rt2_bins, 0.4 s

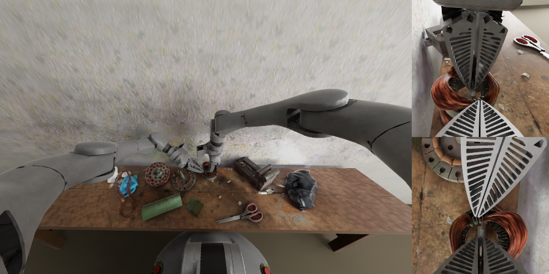R 543 0 65, 12 9 -99, 99 8 13, 4. L 537 58 65, -12 -78 -61, -99 15 0, 0. Base. Camera 41 26 638, 84 1 -54, 1 -100 0

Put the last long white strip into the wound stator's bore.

0 129 129 123 128 128 128 252 128 128 128 128 128 128 255 128 128 128
